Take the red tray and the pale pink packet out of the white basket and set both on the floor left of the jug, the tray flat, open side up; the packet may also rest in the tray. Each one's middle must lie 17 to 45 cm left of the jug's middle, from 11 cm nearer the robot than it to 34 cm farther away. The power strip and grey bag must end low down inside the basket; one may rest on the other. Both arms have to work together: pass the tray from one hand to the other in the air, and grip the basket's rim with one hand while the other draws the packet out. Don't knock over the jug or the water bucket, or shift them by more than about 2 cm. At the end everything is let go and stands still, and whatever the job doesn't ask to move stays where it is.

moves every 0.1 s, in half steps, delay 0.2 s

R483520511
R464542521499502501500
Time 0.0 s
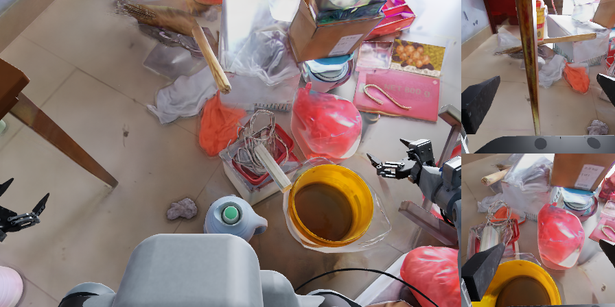C568 R603724350468558575592500540102e623687204 L379723323533528590594503465102e407734190

R449554525497502503500
R449552525497502500500e519466531
R449550522494502497500e522458540
R449556516490502493500
R449554519490502490500
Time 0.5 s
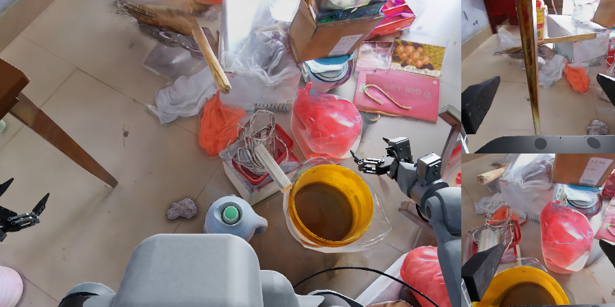C568 R595734356470558575593500537102e626684210 L379723323533528590594503465102e407734190

R446552519488500487500
R445552517485500484500
R446550516483500483500
R443548510482500481500
R442546509481500480500
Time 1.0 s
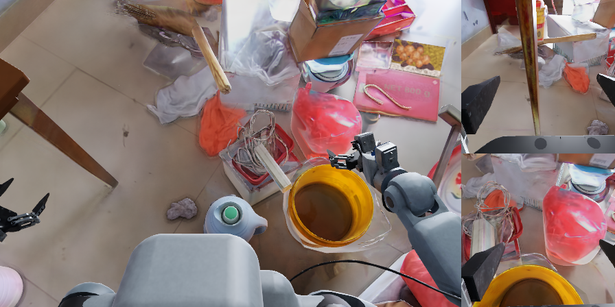C568 R583748362479569569594494535102e631677227 L379723323533528590594503465102e407734190

R438544502479498481500
R438544499478496483500
R438540493478496485490
R441538490478496485490
R442536489478496485487
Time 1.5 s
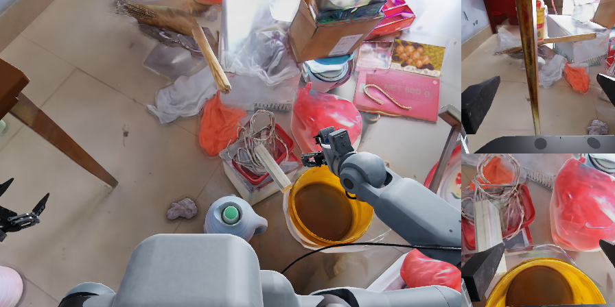C568 R568759363491583555592486537101e631668256 L379723323533528590594503465102e407734190

R439532492478496485492
R439532492478496485490
R441530493479496487494e427448618
R468518498489498491500e446446571
R480512502493500490493
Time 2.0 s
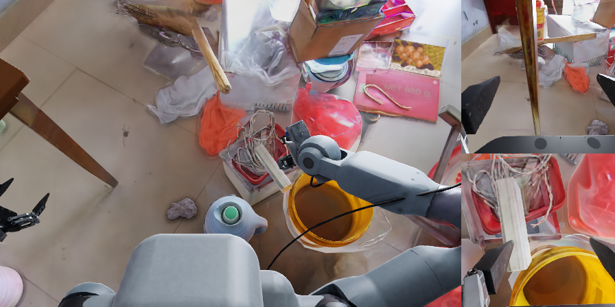C568 R549769358500594533589485544083e619661287 L379723323533528590594503465102e407734190

R472520494486500491494
R462518495487498493500e430460565
R483510503494500494500e446454541
R490506504497498494494
R487510501493500496494
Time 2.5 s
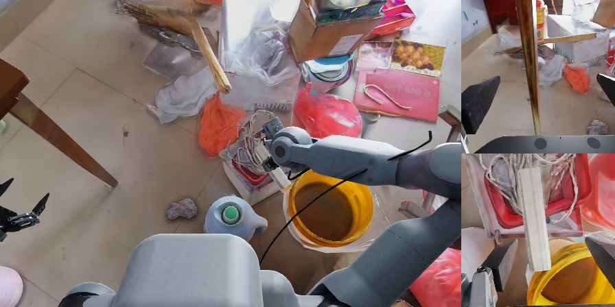C568 R542773357506597525587483546077e606652302 L379723323533528590594503465102e407734190

R482510498493500496495e447466532
R487506501496500496500e446458527
R493504504496498496500
R494506503
R489506500496500499500e456472518
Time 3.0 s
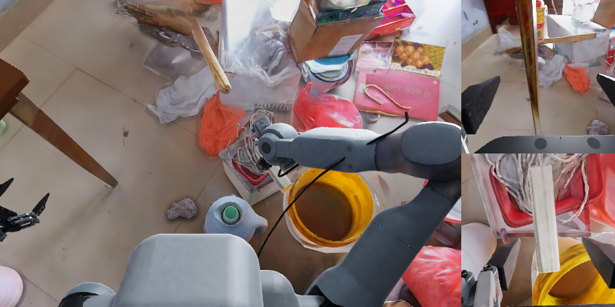C568 R538775356509598520586482548071e594644310 L379723323533528590594503465102e407734190

R486506497494500497500e444466520
R497500506
R503500506
R503500503e492490500
Re492490500
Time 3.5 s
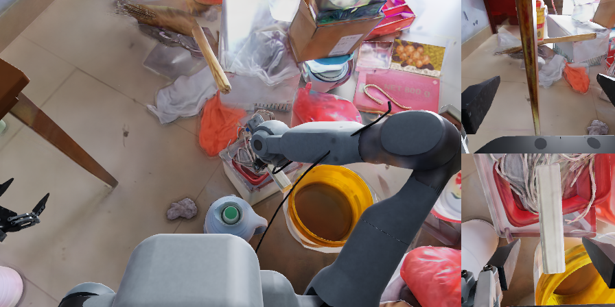C568 R536777356511598517586482549071e586640313 L379723323533528590594503465102e407734190

R501498504
hold
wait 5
R506524503
R510550507
R514566503499498499500e474526525
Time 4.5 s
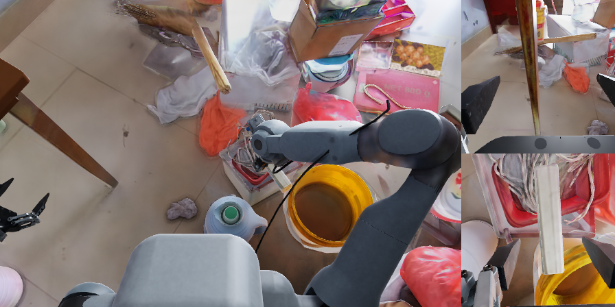C568 R536778357510598518586482548071e585640314 L379723323533528590594503465102e407734190

R513566504e467522526
R513560507
R513558507
R507548507
R506540506e474516517
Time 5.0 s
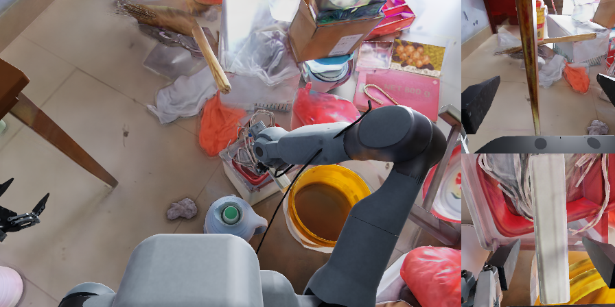C568 R539793359511598517585482549071e580646319 L379723323533528590594503465102e407734190

R503522503500500500460e479502510
R504508499500498500460
R503502500500500500460
R501502499500500500460
R501500499500500500464
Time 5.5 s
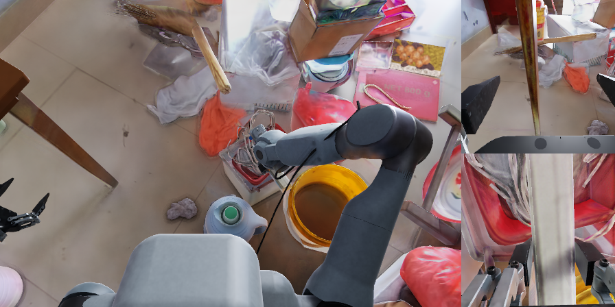C568 R539798360510598517585482550039e577649321 L379723323533528590594503465102e407734190

R501500499500500500464
R501502499500500500464
R501462499
R501424499
R501406501500496500490
R500414500500492500490e498422466
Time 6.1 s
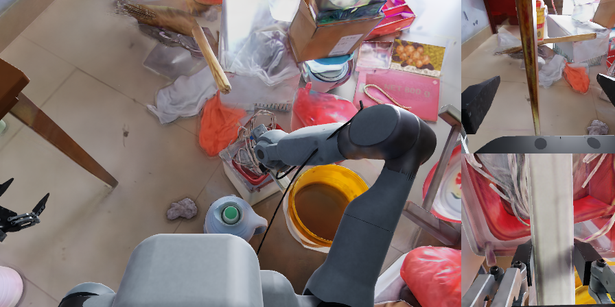C568 R540791358511598516585482549038e578645318 L379723323533528590594503465102e407734190

R506432483499486501490e498426463
R516444476499480501490
R526462461494474503490
R526470455493470504490e512448458
R528476448493468504490e498444460
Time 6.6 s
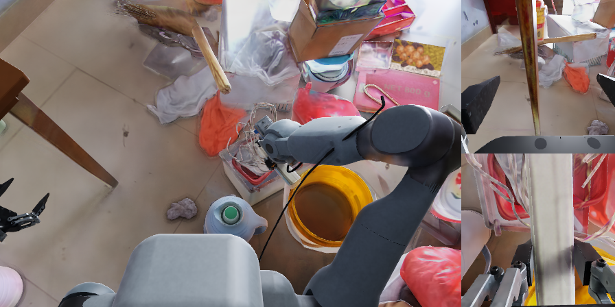C568 R542777355507598516578484560038e581630310 L379723323533528590594503465102e407734190

R532478450494468503490
R531480445493468504490
R528482443490468504490e496456462
R526482444490468504490e479452467
R532482447493466501490
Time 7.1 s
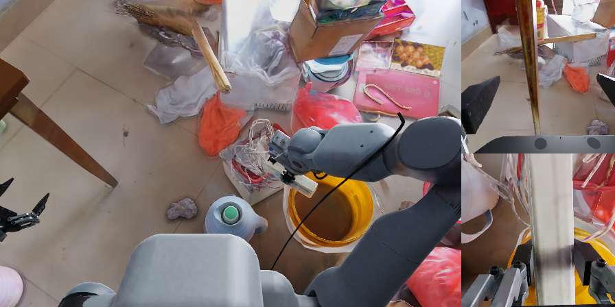C568 R549772342499599510557492581038e586621300 L379723323533528590594503465102e407734190

R531488443491468503490
R524492438490470504490
R520496437491472503490
R513502432494474503490
R506508428494478503490
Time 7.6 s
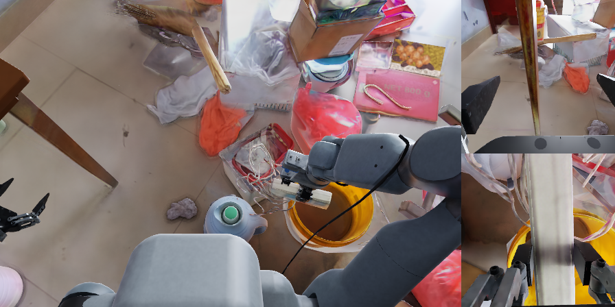C568 R556769326495600501528501596038e586614292 L379723323533528590594503465102e407734190

R500512425494480503490
R494516428496484504490
R491518431497486503490
R489520430499488501490
R486522428497490503490e521518505
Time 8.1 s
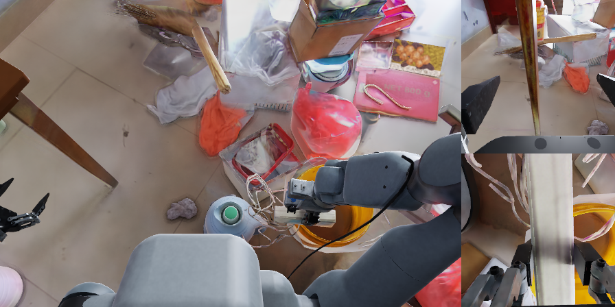C568 R556773309493600497511504599038e588613290 L379723323533528590594503465102e407734190

R483526428497490503490e525526509
R484528432499492501490
R486534433500492503490
R488540436500492503490
R488548442499492501490
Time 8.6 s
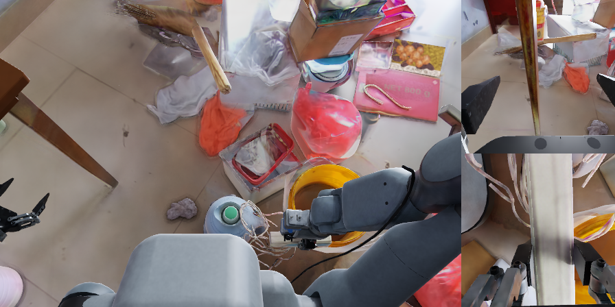C568 R552779293491600497502503600038e592621294 L379723323533528590594503465102e407734190

R488554447499492501490
R489558457500494503490e520584544
R491562464500494503490e522590540
R493566476
R493570484501496501490
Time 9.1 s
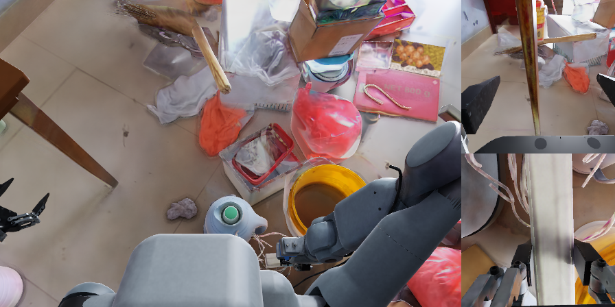C568 R550793282490599497496503600038e595638305 L379723323533528590594503465102e407734190

R496572493
R499572496503498503490
R499572501
R499572499504498501490
R496572501
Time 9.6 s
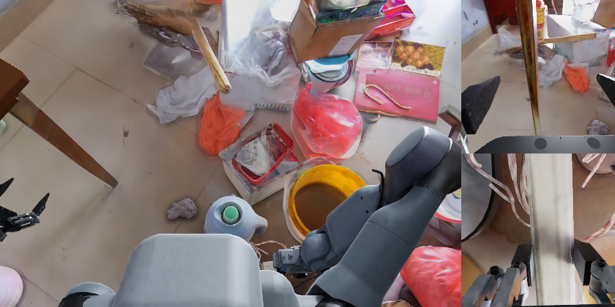C568 R549809280488599498493501600038e597658312 L379723323533528590594503465102e407734190

R496572499503500503490
R494572503
R497572503504498501490
R494572503
R494566500
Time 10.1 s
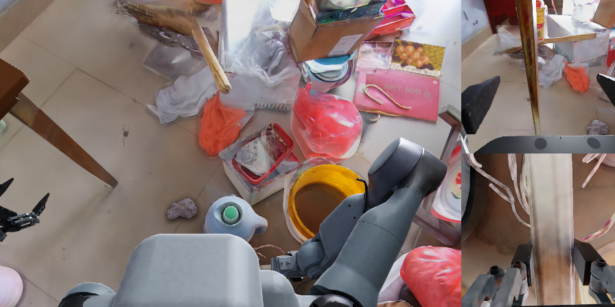C568 R549829279487599501492497600038e595678315 L379723323533528590594503465102e407734190

R497542503501500501490
R497534503
R496534501
R494532500
R494526503e474524511
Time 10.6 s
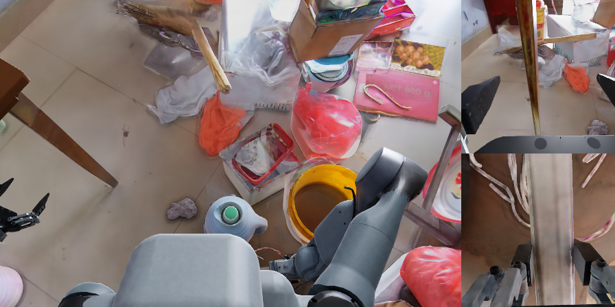C568 R549840279486599502492497600038e592689315 L379723323533528590594503465102e407734190

R496518504e471514514
R500514503
R503514500
R500516500
R497516500e476514509
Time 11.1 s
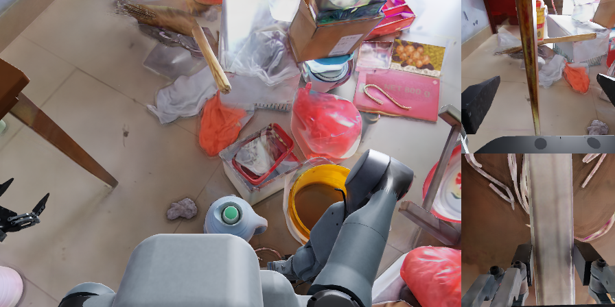C568 R548845279486599502492497600038e587694317 L379723323533528590594503465102e407734190

R496514501e470512512
R499510501
R503506500
R499502501
hold
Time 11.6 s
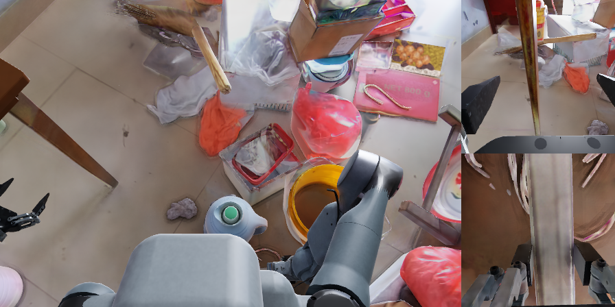C568 R548848279486599502492497600038e584696318 L379723323533528590594503465102e407734190

hold
R499498501501500501524 L523512506499506504500
R500496500501500501524 L548526512498512510500
R501488499500500500521 L562530515498516513500
R506480500500500500507e488482511 L563530517497516511500e483476486
R504456504e493460515 L552526514498514510500e480476486
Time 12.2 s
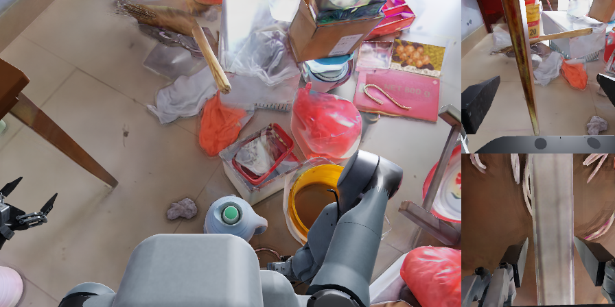C568 R548847278485599502492496600059e584694318 L386728325537531588591508459102e406733190

R503434506501498499500 L546522511497512508500
R500424506 L538520511498510507500
R501446501500498500500 L528512509500508506500
R504448504501496501500 L525514509500506506500
R508436509503494500500 L531514512498508507500
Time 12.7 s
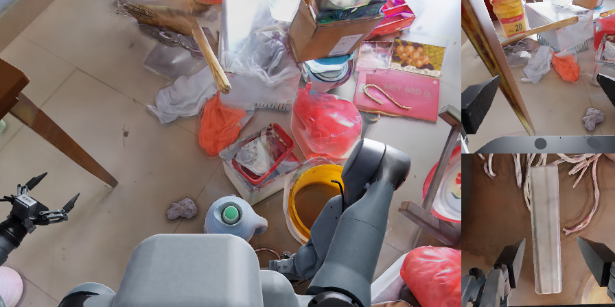C568 R548834280485599503491496600060e584683320 L396733328543535583586512450102e403730188

R507426510503494500500 L538516513498510507500
R504448507 L527510510500508506500
R506448509503496500500e516444490 L528510509500508506500
R508436511503494500500e517428483 L532514513498508507500
R508426514503494500500 L539516515498510507500
